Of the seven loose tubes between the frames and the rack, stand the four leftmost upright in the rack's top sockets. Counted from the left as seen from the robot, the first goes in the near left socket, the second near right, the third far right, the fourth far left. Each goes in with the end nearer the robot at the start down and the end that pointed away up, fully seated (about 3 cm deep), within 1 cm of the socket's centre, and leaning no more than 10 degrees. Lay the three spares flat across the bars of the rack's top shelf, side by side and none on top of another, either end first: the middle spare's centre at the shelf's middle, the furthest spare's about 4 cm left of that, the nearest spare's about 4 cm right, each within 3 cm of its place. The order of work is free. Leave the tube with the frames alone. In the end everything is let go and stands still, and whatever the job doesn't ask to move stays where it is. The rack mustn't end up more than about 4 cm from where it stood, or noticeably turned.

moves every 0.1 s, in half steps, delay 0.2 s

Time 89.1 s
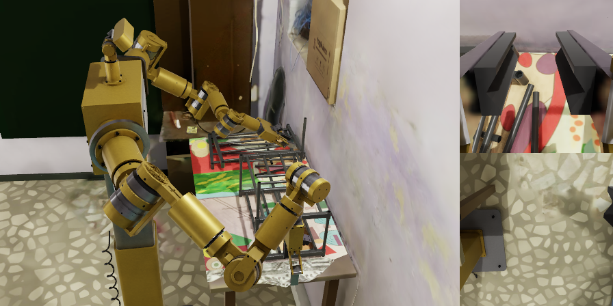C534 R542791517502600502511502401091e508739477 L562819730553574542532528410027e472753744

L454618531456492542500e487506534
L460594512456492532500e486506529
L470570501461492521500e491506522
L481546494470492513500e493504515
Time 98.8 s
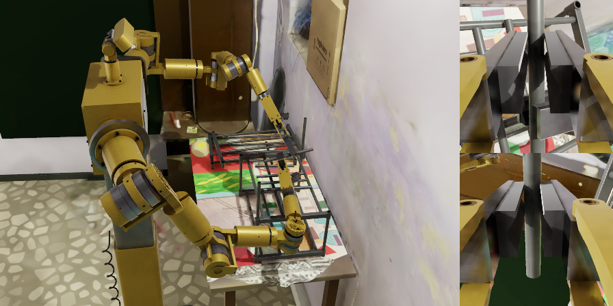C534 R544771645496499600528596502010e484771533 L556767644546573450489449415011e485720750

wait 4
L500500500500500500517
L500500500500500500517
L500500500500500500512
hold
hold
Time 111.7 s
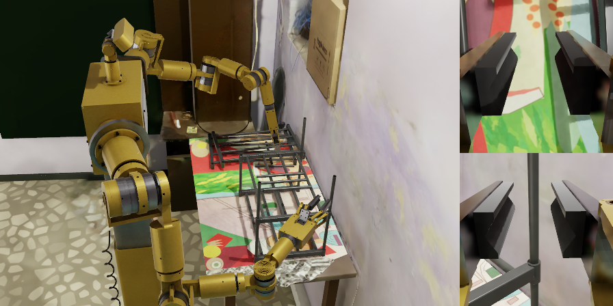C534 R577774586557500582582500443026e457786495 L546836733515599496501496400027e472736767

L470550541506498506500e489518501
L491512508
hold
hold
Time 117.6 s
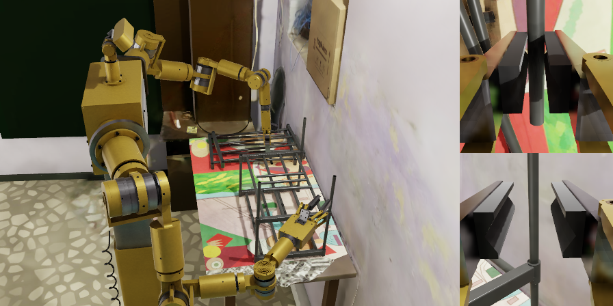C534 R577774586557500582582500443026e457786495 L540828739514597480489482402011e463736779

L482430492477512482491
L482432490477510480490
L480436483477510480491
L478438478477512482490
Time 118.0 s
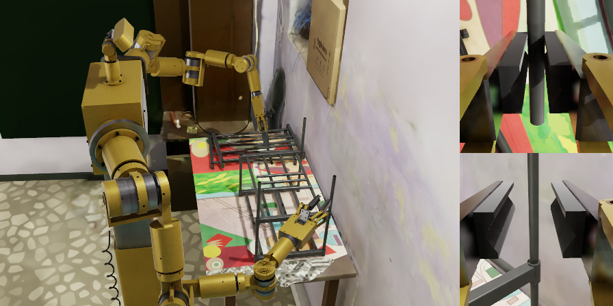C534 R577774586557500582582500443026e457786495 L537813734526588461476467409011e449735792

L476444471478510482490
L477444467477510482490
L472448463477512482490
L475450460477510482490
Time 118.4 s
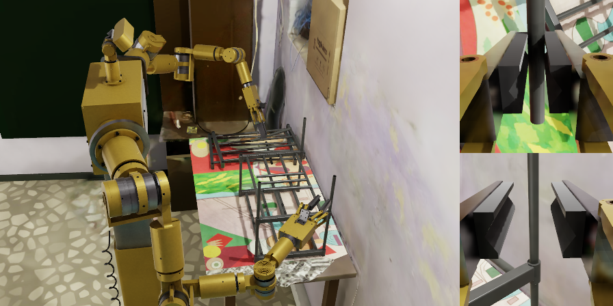C534 R577774586557500582582500443026e457786495 L533799726533575443461456419011e437734799

L473454455477510482490
L473456453477512482490
L470460450476512484490
L472456444474512483490
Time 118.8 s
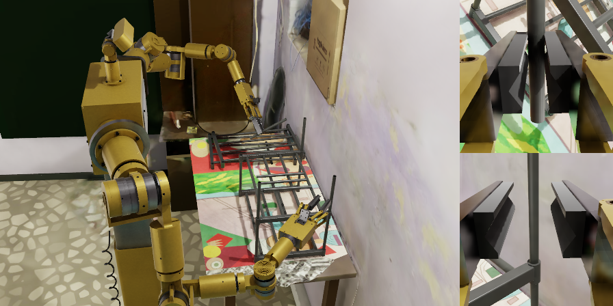C534 R577774586557500582582500443026e457786495 L529789717537560429448450430011e429735802

L482480467486506491490
L492500491
hold
hold
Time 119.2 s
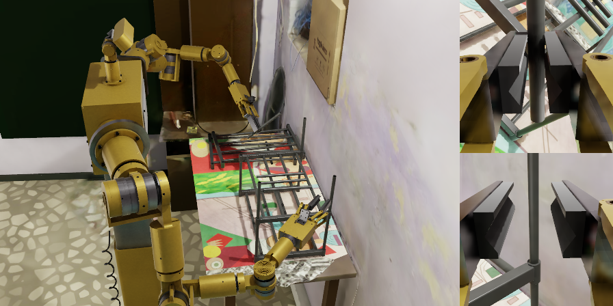C534 R577774586557500582582500443026e457786495 L525784710538549422442447439011e424737803

hold
L497500489499504497490e504508495
L487494462494510492490e502530486
L475488430489516484490e497560472
L464484410481520475490e487586456
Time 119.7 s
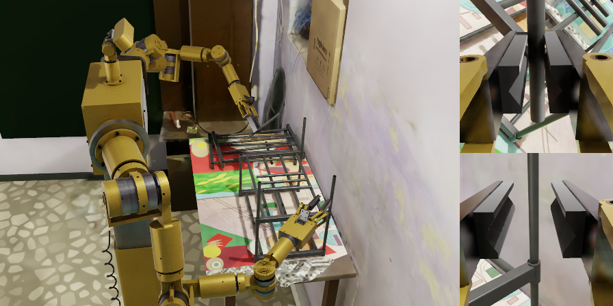C534 R577774586557500582582500443026e457786495 L524782705537545419436449443011e423743800

L455480405476520471490e471604442
L453480419472512470490e452612427
L458484442472502470490e430608418
L460496468473494472490e414598410
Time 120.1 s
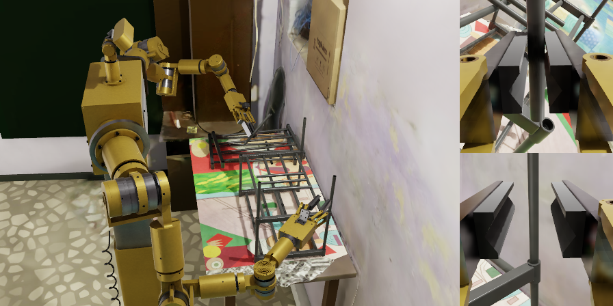C534 R577774586557500582582500443026e457786495 L517778690535526410420458457011e418758790

L465506491478488478490e407580410
L470516507484484486490e411558418
L477518513489484490490e425538435
L484516510493488496490e451520458
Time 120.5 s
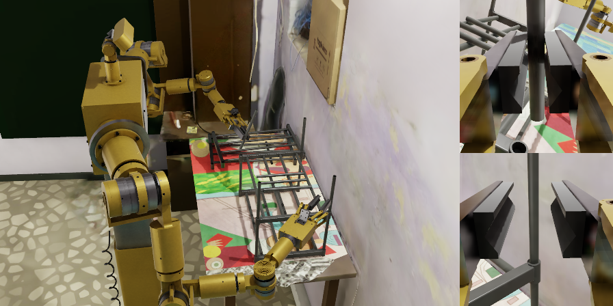C534 R577774586557500582582500443026e457786495 L511778688544506410416468457011e403774775

L492508504496494499490e478508482
hold
hold
hold
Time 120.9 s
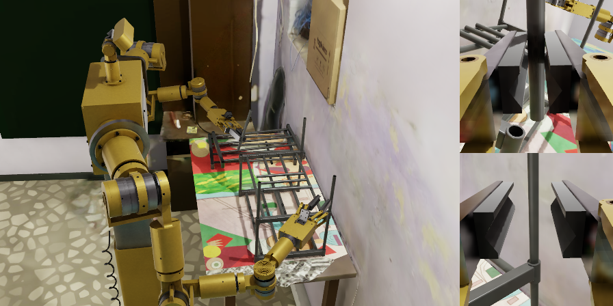C534 R577774586557500582582500443026e457786495 L508780689548502412417470453011e396778768

hold
L504506499e508500503
L514520502e515500505
L516522503e518500504
L508510501e510500501
hold
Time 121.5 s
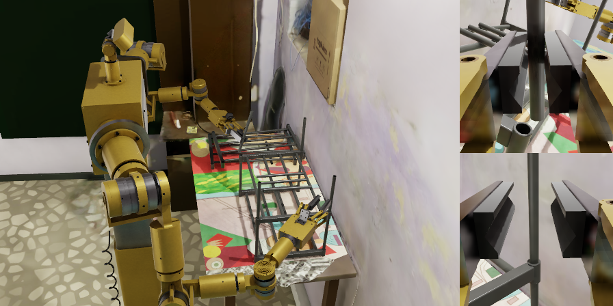C534 R577774586557500582582500443026e457786495 L511783690549502413417469453011e397778768

hold
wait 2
L499506502
L497512503
L499510504
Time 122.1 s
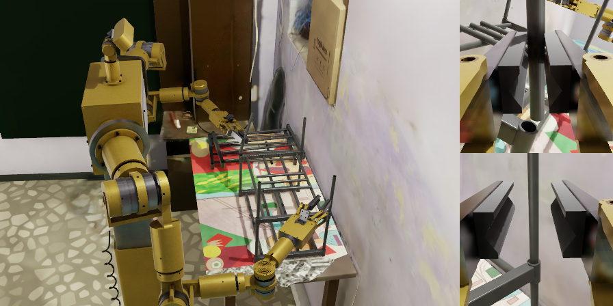C534 R577774586557500582582500443026e457786495 L511784690549502413417470453011e397778769

L501506503
L502504501
L504502501
L504502501
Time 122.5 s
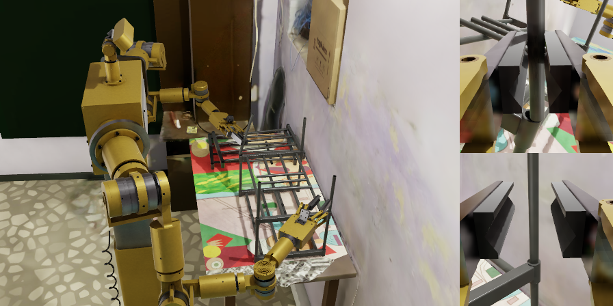C534 R577774586557500582582500443026e457786495 L511786690549502413417469453011e398778768

L503502503
L504504501
L504502501
L496502499505500491490
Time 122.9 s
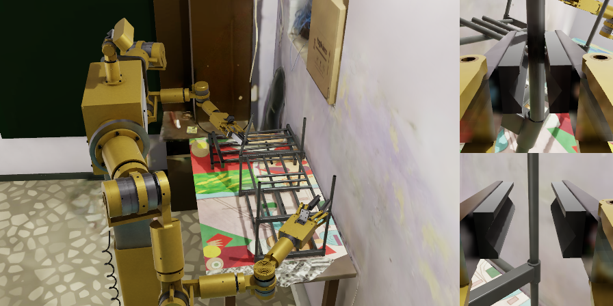C534 R577774586557500582582500443026e457786495 L511786690549502413417469453011e398778768

L491504495510500482490
L489504494511500480490
L489504494511500480490
L487506494510500482490
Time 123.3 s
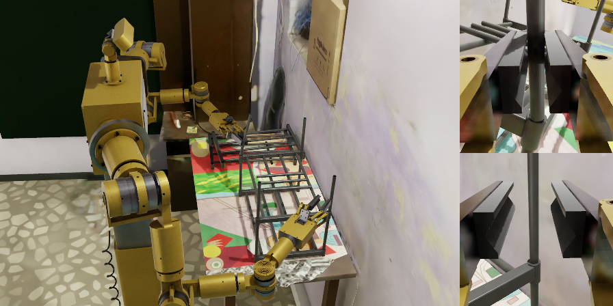C534 R577774586557500582582500443026e457786495 L510785689548501413414481452011e397779767

L487508494509500484490
L491512495508500488490
L500500500500500500490
L500500500500500500490
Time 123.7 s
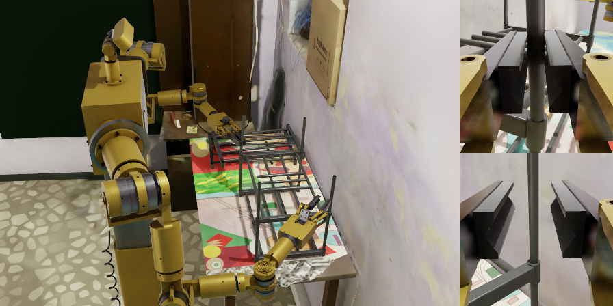C534 R577774586557500582582500443026e457786495 L508785689549500413413495451011e395780765

L498504499
hold
L499494502
L501484503
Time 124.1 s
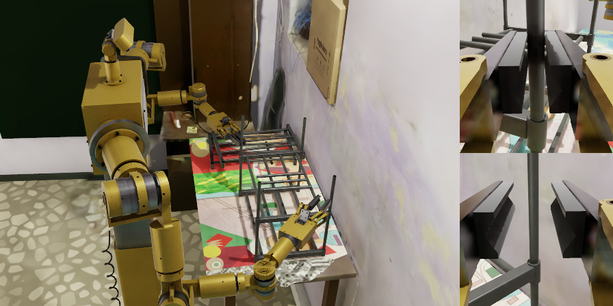C534 R577774586557500582582500443026e457786495 L508785689549501413413495451011e395780765

L499488502
hold
hold
hold
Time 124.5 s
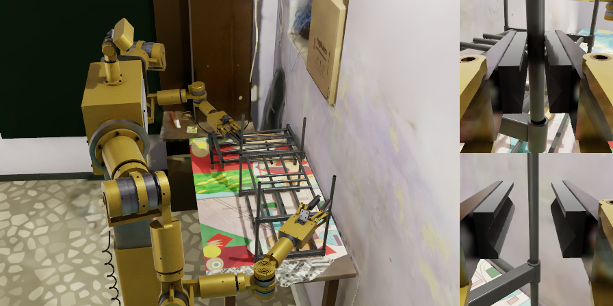C534 R577774586557500582582500443026e457786495 L508784689549501413413495451011e395779766

L500496500497500509490e500496506
L502486501487500527490e501492517
L502480501479500537490e503486524
L502486501484500530490e501488522
L499496502494500513490e501494511
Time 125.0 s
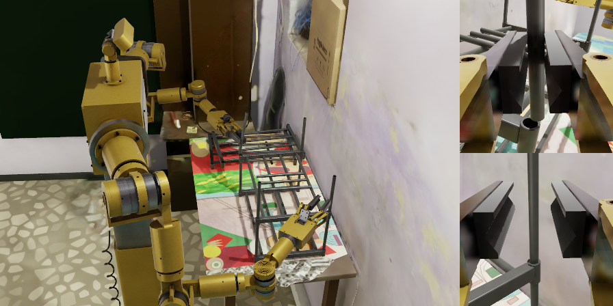C534 R577774586557500582582500443026e457786495 L509782689549502413416475452011e395778767

hold
hold
hold
hold
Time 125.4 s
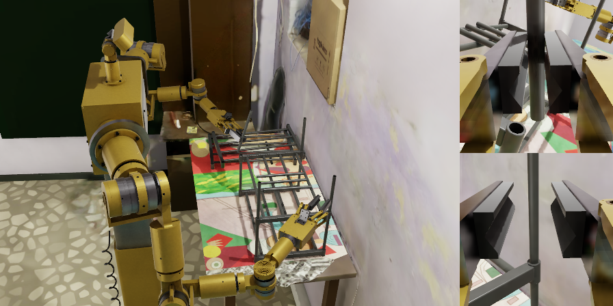C534 R577774586557500582582500443026e457786495 L509781689549502413417469453011e395777769

L504506501e506500502
L512516502e513500504
L514518502e518500504
L508508503e510500501
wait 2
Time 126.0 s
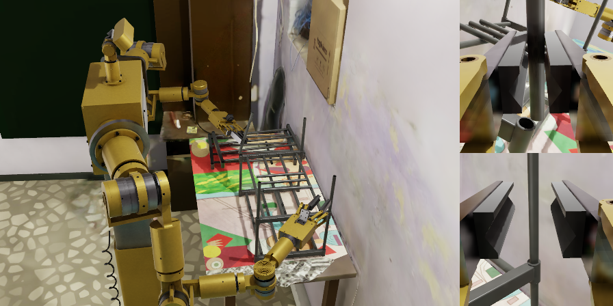C534 R577774586557500582582500443026e457786495 L510784690549502413417469453011e397777770

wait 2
L500504500
L502510501
L504508501
L504504501
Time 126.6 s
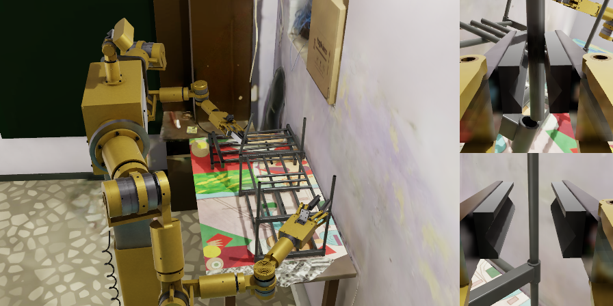C534 R577774586557500582582500443026e457786495 L511785690549502413417469453011e397777770

L502504501
L502504501
L503504503
L503502503
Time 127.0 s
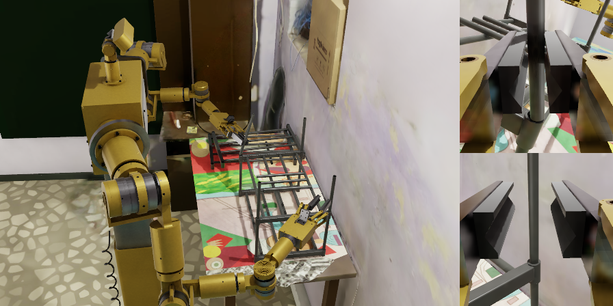C534 R577774586557500582582500443026e457786495 L511786690549502413417469453011e398777770

L504502501
L504502501
L496504499506500489490
L491504495511500480490
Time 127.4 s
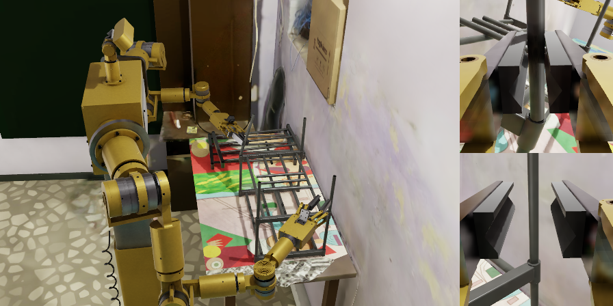C534 R577774586557500582582500443026e457786495 L511786690548502413417471453011e398778769

L489504494511500480490
L487502494510500482490
L488502492510500482490
L490506492509500484490
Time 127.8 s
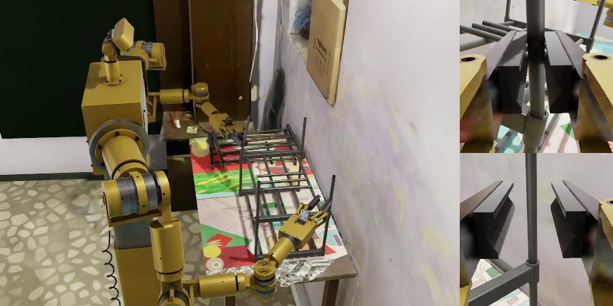C534 R577774586557500582582500443026e457786495 L510787689549502413414485451011e397778767

L493510496506500487490
L494510498505500491490
L494510498504500495490
L496508499
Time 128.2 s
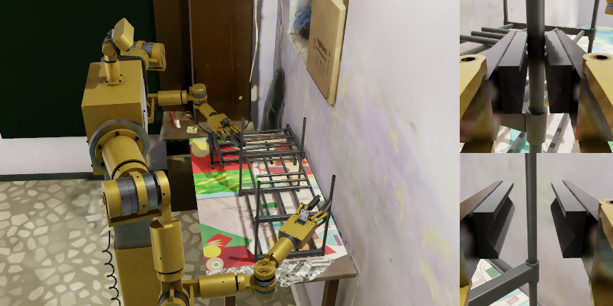C534 R577774586557500582582500443026e457786495 L508788688549502413413498451011e395779765

L498508499
L499508497
L501508498501500498490
L500508500
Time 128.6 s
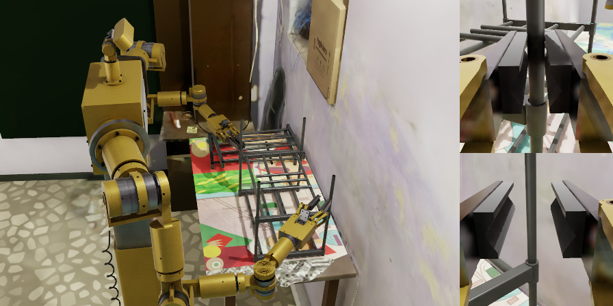C534 R577774586557500582582500443026e457786495 L507790688549503413413499451011e395780765

L500506500
L500506500
L500506500
L500504500
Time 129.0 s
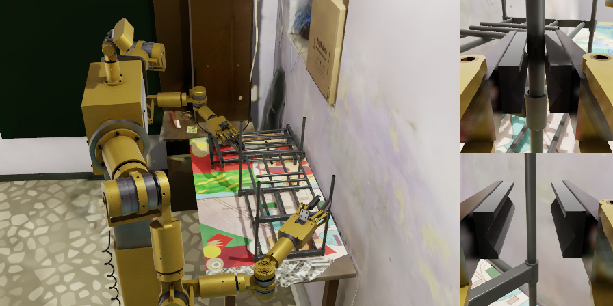C534 R577774586557500582582500443026e457786495 L507792688549503413413500451011e395780764

L500504500
L500504500
L501504498
L501504498
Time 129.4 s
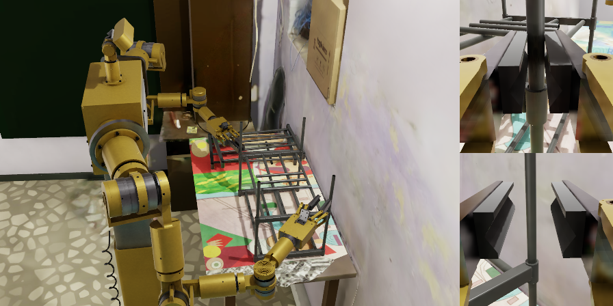C534 R577774586557500582582500443026e457786495 L507792688549503413413500451011e395780764

L500506500
L500506500
L500506500
L500508500
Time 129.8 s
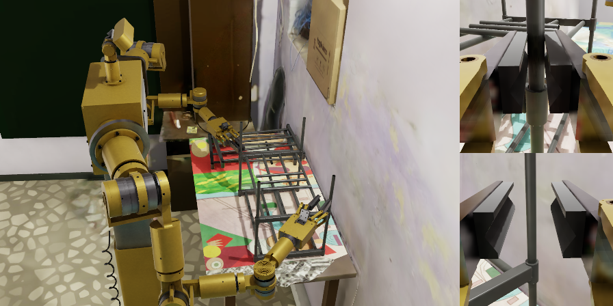C534 R577774586557500582582500443026e457786495 L507792688549502413413500451011e395780763

L500506500
L500500500
hold
hold
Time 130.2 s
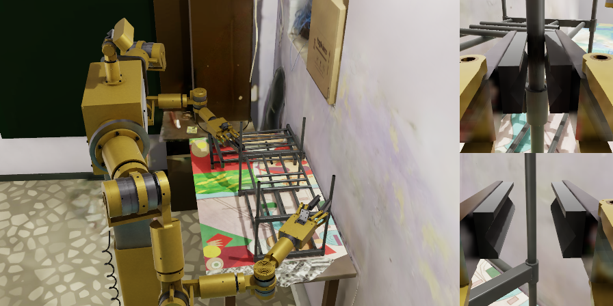C534 R577774586557500582582500443026e457786495 L508792688549502413413500451011e395780763

hold
L500502500500500500518
L500502500500500500518
L500502500500500500516
hold
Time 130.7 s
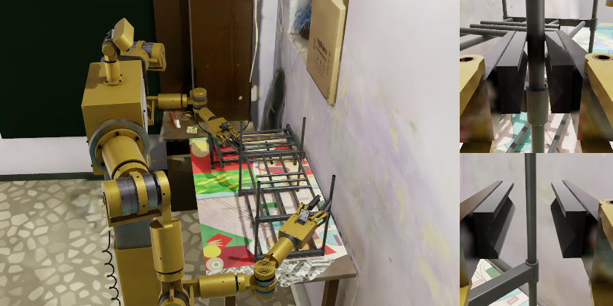C534 R577774586557500582582500443026e457786495 L508793688549502413413500451024e395780763

hold
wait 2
L492486516
L484470530
L475452544
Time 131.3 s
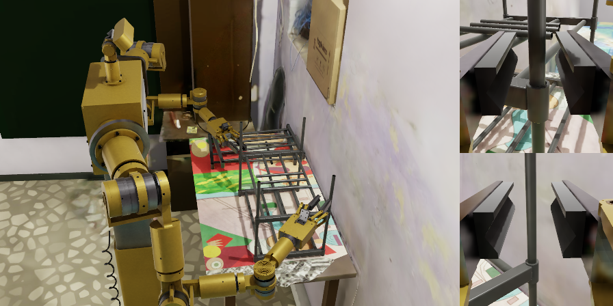C534 R577774586557500582582500443026e457786495 L507792688549502413413499451027e394779765

L470438553
L466434558
L468436559
L479464537
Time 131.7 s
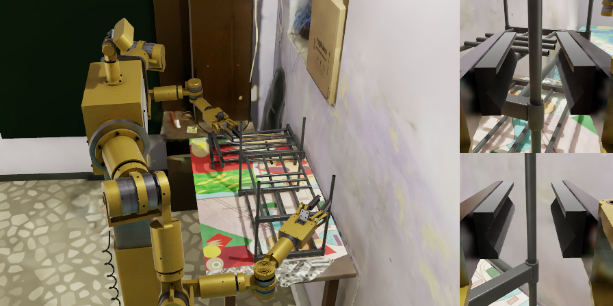C534 R577774586557500582582500443026e457786495 L501780698549501413413499451027e389775771

L494494511
hold
hold
hold
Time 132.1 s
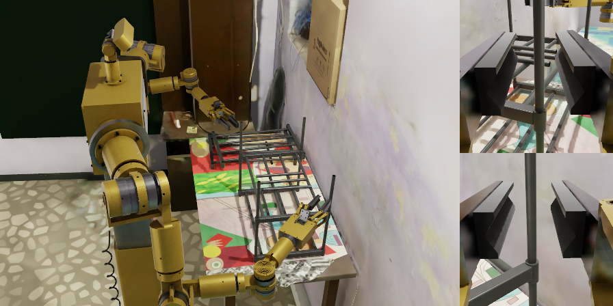C534 R577774586557500582582500443026e457786495 L499775704549502413413500451027e386772775

hold
hold
hold
hold
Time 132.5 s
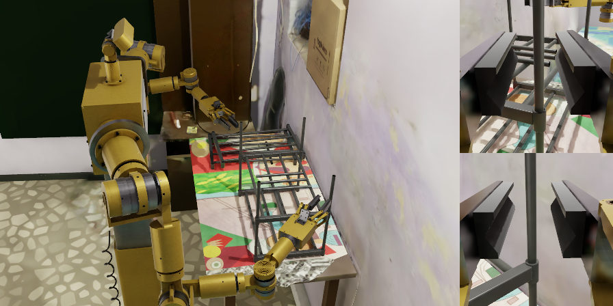C534 R577774586557500582582500443026e457786495 L499775704549502413413500451027e386772775

hold
hold
hold
hold
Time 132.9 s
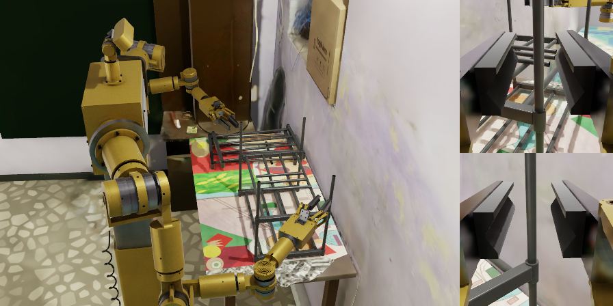C534 R577774586557500582582500443026e457786495 L499775704549502413413500451027e386772775

hold
hold
hold
hold
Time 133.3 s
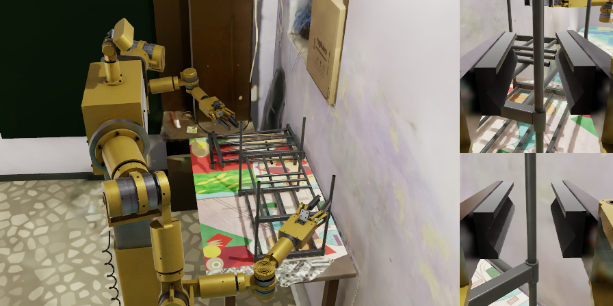C534 R577774586557500582582500443026e457786495 L499775704549502413413500451027e386772775

done
